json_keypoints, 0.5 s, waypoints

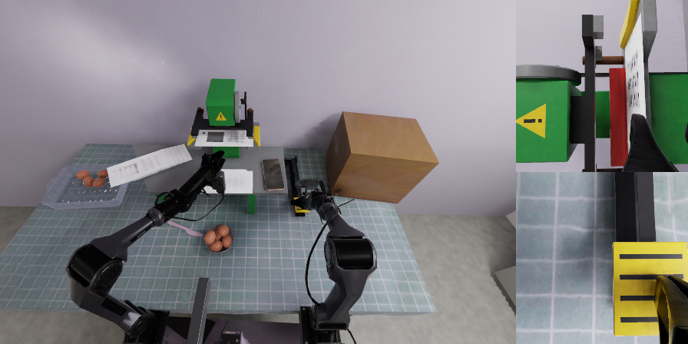R 416 -288 85, 47 1 -88, 2 -100 0, 0. L 474 53 303, 87 -49 0, 0 1 -100, 32. Camera -69 -65 893, 63 -2 -78, 0 -100 3
{"right": {"points": [359.7, -289.2, 191.3, 415.9, -277.9, 85.4, 416.2, -297.8, 85.3]}, "left": {"points": [369.4, 111.9, 303.9, 473.9, 52.9, 277.4, 473.8, 52.6, 329.6]}}

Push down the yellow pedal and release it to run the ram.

{"right": {"points": [361.1, -289.9, 156.7, 417.7, -278.6, 51.0, 418.0, -298.6, 51.0]}, "left": {"points": [369.7, 111.9, 303.7, 474.2, 53.1, 276.9, 474.3, 52.8, 329.6]}}
